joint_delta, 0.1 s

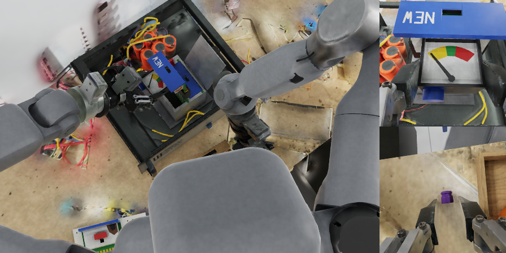R joints -141 -69 61 102 -19 40 -35, 243 -184 12, -38 -18 -91, -43 90 0, 27. L joints 134 35 -73 -115 -78 1 6, 447 47 202, 34 -72 -60, -90 -43 0, 60. Camera 4 45 1293, 28 -5 -96, -19 -98 0

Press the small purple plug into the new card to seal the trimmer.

R500500500500500500500497 L500500500500500500500459
